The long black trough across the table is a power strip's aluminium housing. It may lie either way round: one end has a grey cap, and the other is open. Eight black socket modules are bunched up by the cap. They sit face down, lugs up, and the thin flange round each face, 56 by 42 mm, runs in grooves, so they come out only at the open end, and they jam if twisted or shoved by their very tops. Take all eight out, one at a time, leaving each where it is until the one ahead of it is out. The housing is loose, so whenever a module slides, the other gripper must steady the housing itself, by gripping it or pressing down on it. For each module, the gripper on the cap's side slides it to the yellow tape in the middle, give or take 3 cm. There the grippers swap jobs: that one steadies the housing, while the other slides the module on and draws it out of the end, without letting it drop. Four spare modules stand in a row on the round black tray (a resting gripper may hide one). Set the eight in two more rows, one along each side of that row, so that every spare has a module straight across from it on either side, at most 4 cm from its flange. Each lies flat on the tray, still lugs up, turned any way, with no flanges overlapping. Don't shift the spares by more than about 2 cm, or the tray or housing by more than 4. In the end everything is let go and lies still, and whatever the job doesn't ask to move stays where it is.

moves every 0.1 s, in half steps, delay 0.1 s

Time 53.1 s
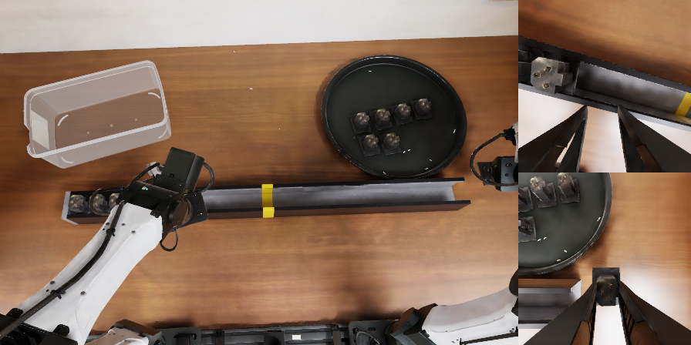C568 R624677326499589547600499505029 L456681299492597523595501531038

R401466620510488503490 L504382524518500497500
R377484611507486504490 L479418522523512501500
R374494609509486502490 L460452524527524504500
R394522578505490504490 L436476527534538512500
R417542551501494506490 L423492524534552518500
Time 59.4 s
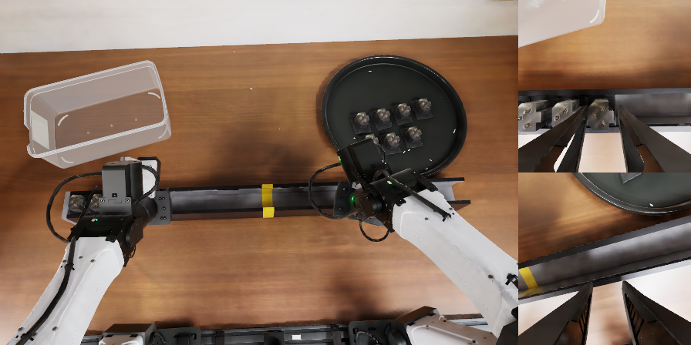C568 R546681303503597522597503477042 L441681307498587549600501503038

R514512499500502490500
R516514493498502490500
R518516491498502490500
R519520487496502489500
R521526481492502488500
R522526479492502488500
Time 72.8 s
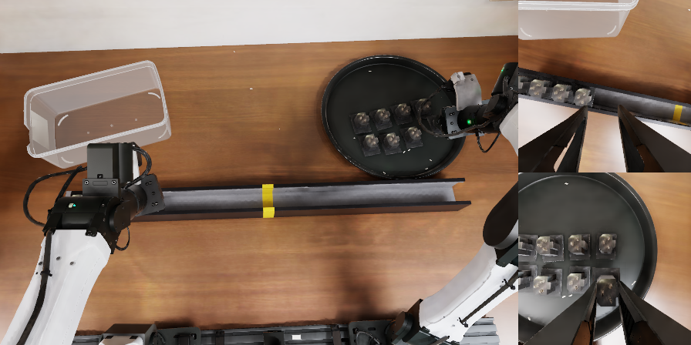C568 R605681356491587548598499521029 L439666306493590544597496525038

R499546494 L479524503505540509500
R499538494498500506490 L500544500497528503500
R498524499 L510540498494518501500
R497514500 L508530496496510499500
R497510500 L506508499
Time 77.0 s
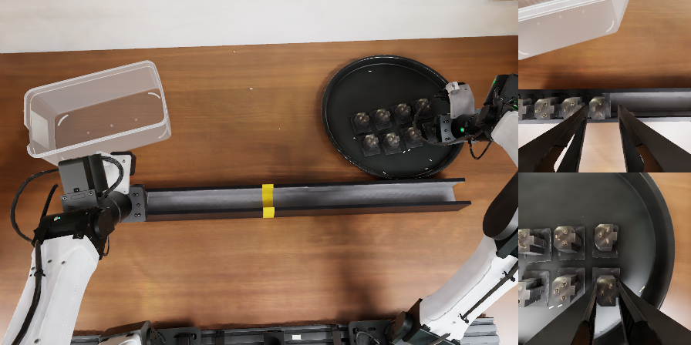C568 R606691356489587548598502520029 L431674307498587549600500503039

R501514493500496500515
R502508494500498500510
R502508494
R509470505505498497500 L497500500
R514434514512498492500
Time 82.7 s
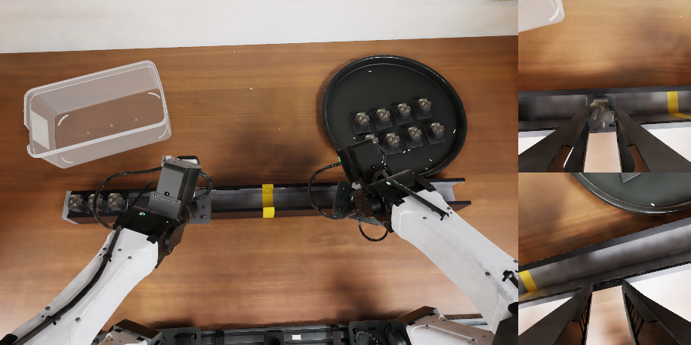C568 R546682303502597523597503476042 L463681308503587548600496501029

R520524483493500486500 L601474519508486496500
R520524483493500486500 L603474517508486496500
R520524483493500486500 L604474519508488496500
R520524483493500486500 L606474520511488496500
R520524483493500486500 L604474519510488498500
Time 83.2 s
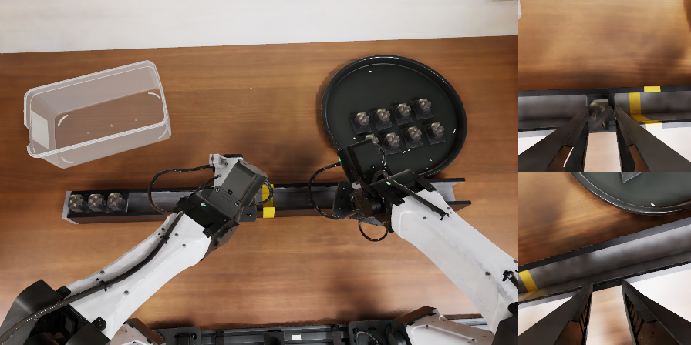C568 R546682303502597523597503476042 L483681309503588548600496501029

R520524483493500486500 L604474516510490498500
R520524483493500486500 L588474516509492502500
R520524483493500486500 L571474515511492506500
R520524483493500486500 L543474514509492508510
R520524483493500486500 L524476515511494506510
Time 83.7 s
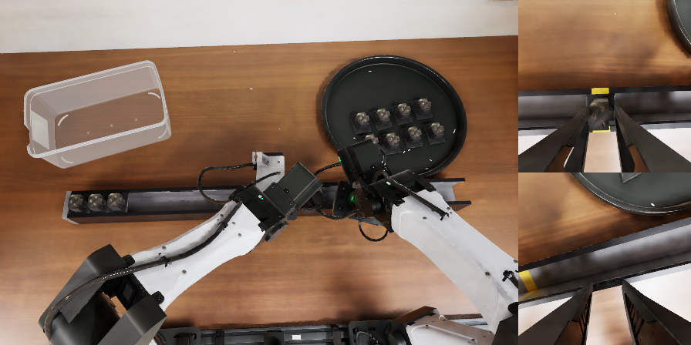C568 R546682303502597523597503476042 L502681309501588547600499501031

R520524483493500486500 L511468515512494502506
R520524483493500486500 L508462512513496500500
R507488501503500497500 L509438502513496497500
R494454516512500505500 L511414496515496494500
R496430515512500505520 L511400496515496491500
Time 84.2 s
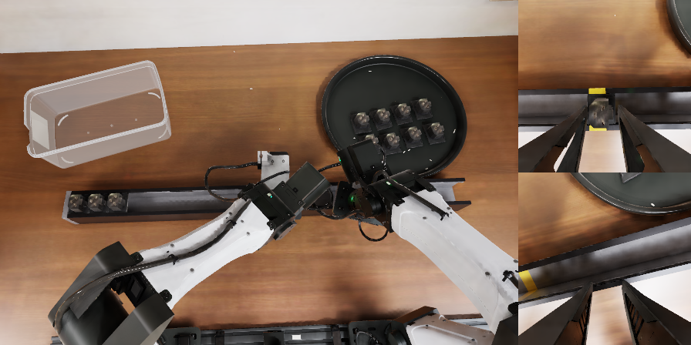C568 R546682303502597523597503476042 L503680309498588548600502502039

R494404516513500503520 L510396498516496490500
R490400525517500504510 L462436492505490494500
R485410524519498502500 L418472487493486496500
R453446526518492500500 L370490478484478497500
R419472529521486497500 L344498475477474497500
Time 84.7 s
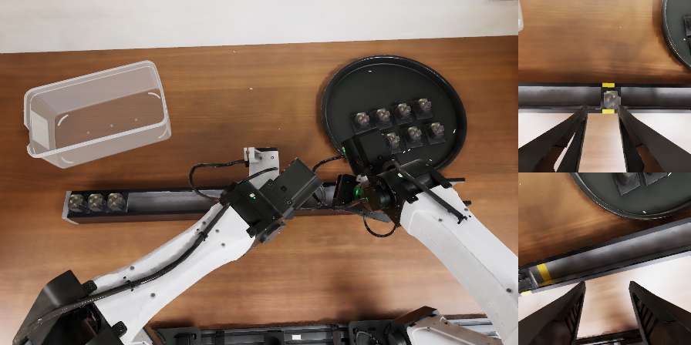C568 R546672303501597523597504476061 L498670306498588548600499505039

R387480534528482495500 L342494471477474494500
R374482533532484490500 L346492469476476491500
R367474535537484489500 L375500472479484493500
R366468540539486491500 L403508477482490493500
R386468541538490492500 L450538485485500496500
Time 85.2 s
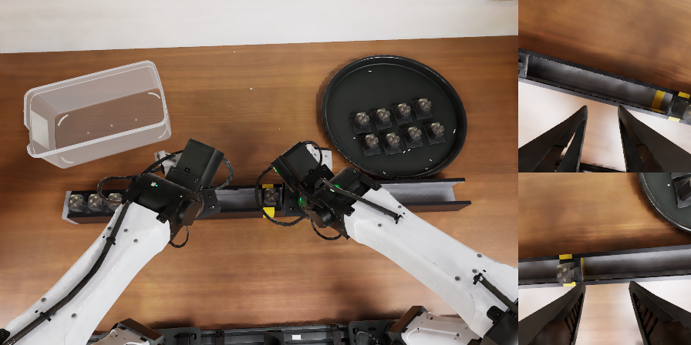C568 R518673306496594535600506496061 L461671302490595529595500531039

R403468539535492492500 L479562491488504498500
R449482528526496490500 L499558494493506499500
R483496517519500490500 L499548492493504502500
R503506515515504491500 L499530494
R507514514514504493500 L498522496
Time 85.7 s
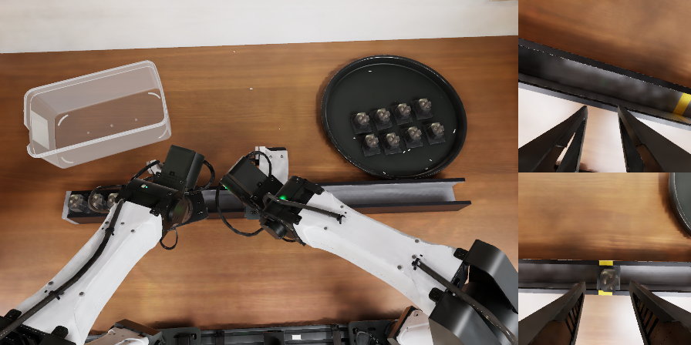C568 R502674308496589544600503505061 L456681300492597523595501531039

R514526509509502492500 L498516493496502502500
R516532506506502489500 L497516487493502502500
R513524506508502491500 L496518483492502504500
R513516506508502491500 L495522481490500502500
R513504506508502491500 L493526476489500504500
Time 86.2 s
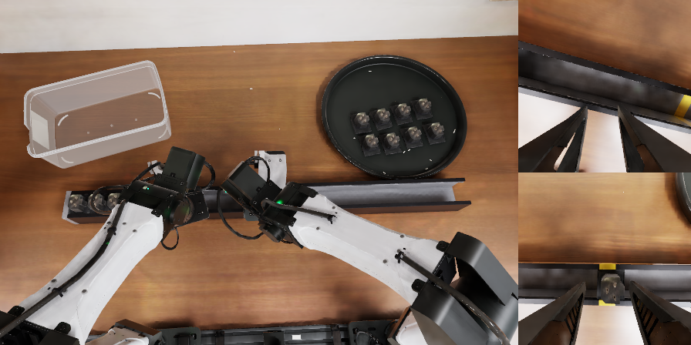C568 R502679309496589546600503504061 L456682301492597525595500531039

R511498506509502492500 L493528474486500504500
R511496506508502494500 L493528474486500504500
R511494506508502494500 L492528475488500505500
R511494506508502494500 L492528475488500505500
R511494506508502494500 L492528475488500505500
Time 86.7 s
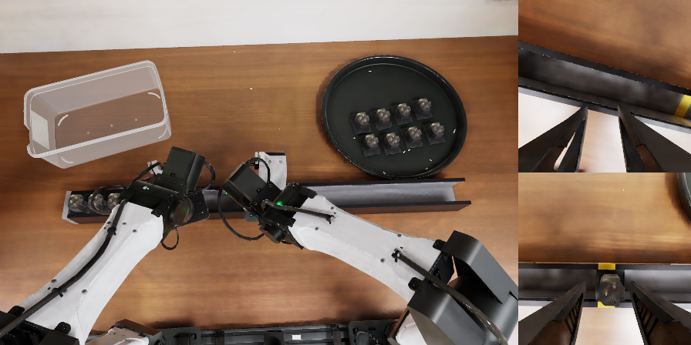C568 R502680309496589546600502504061 L456682301492597525595500531039

R511494506508502494500 L493528474486500504500
R511494506508502494500 L493528474486500504500
R511494506508502494500 L493528474486500504500
R506494505508502494500 L493528474486500504500
R505494504505500497500 L492528475486500504500
R503494503 L492528475488500505500
R502496501 L492528475488500505500
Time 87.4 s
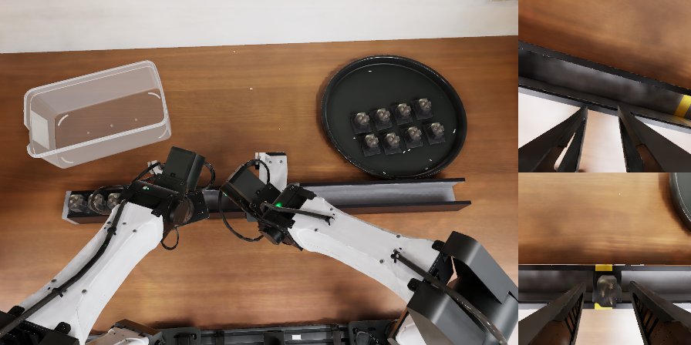C568 R503680309499588548600500504061 L456682301492597525595500531039

R502496501 L492528475488500505500
R502496501 L493528474486500504500
R502496501 L493528474486500504500
R500494503 L493528474486500504500
R500494503 L493528474486500504500
R500494503 L493528474486500504500
R500494503 L493528474486500504500
R500494503 L492528475488500505500
R500494503 L492528475488500505500
R499494502 L492528475488500505500
R499494502 L493528474486500504500
R499494502 L493528474486500504500
R499496502 L493528474486500504500
R499496502 L492528475486500504500
R499496502 L492528475488500505500
R499496502 L492528475488500505500
R500498500501500498465 L492528475488500505500
R500502500501500496465 L493528474486500504500
R503492503502500494483 L493528474486500504500
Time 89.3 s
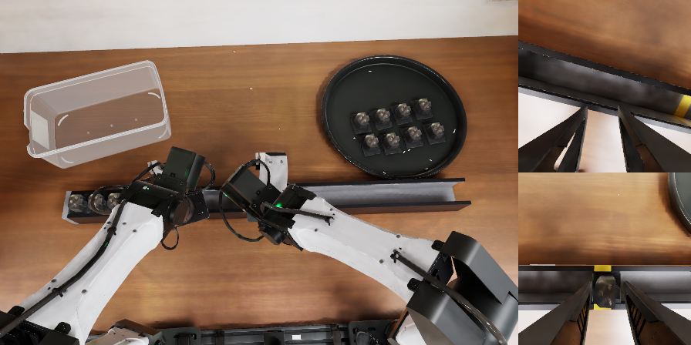C568 R503680309499587549600499503044 L456682301492597525595500531039

R502482504504500495500 L493528474486500504500
R516478506503498497500 L493528474486500504500
R528474507503494500500 L493528474486500504500
R556478507502494501500 L492528475488500505500
R585478508 L492528475488500505500
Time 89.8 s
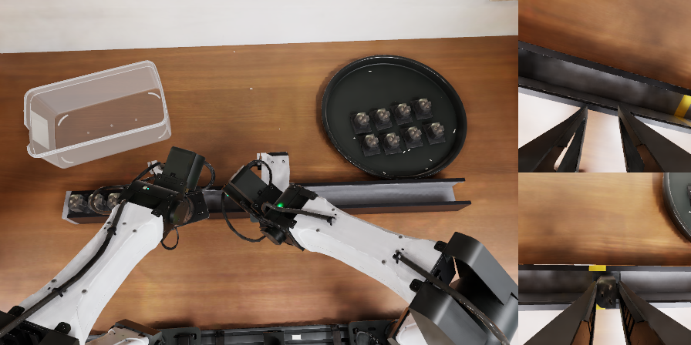C568 R507680310502587549600496504029 L456682301492597525595500531039

R600480508503494500500 L493528474486500504500
R600482508504494501500 L492528472486500504500
R600482508506492499500 L492528472486500504500
R600484508506492499500 L492528472486500504500
R599484509506490499500 L492528472486500504500
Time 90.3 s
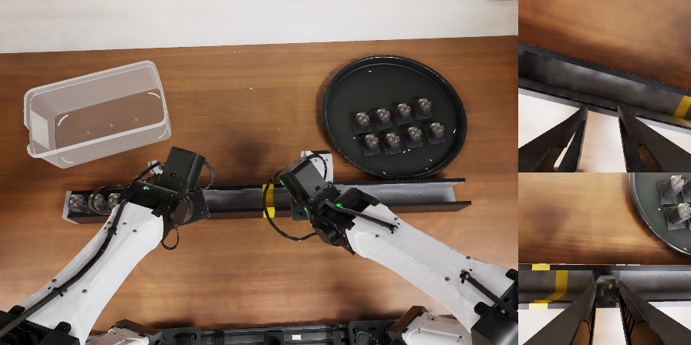C568 R528680310501588548600497504029 L457682301492597525595500531039

R599486509506490499500 L492526472486500504500
R596486509506490499500 L492526472486500504500
R593486510506488499500 L492526472488500505500
R590486510507488498500 L490526474488500505500
R590486510507486498500 L492528472485500506500
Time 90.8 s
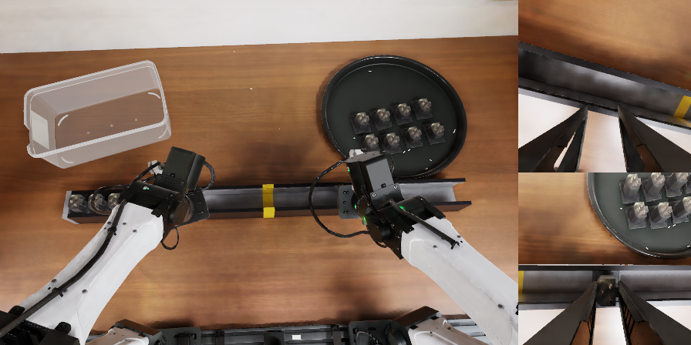C568 R550679311502587549600496503029 L457682301492597525595500531039

R591484513508486499500 L492528472486500504500
R591480515508486499500 L492526472486500504500
R591484518507486501500 L492528472486500504500
R590486523504486501500 L492528472486500504500
R589486521504484501500 L492528472485500506500
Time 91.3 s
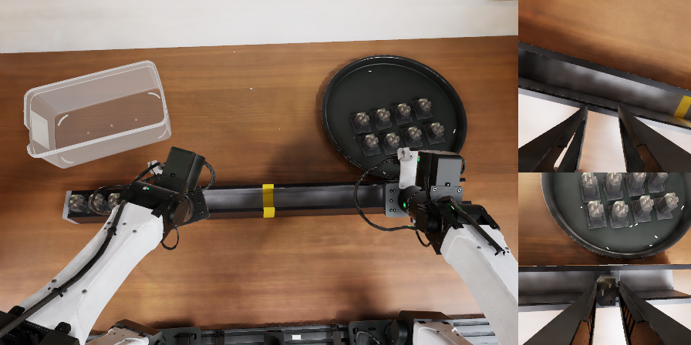C568 R573679312504587549600494502029 L457682301492596525595500531039

R590486523504486501500 L492526472485500506500
R589484521507484504500 L492526472485500506500
R590484523507484504500 L492526472486500504500
R590484523507486504500 L492526475488500505500
R592484524507486504500 L492526472486500504500
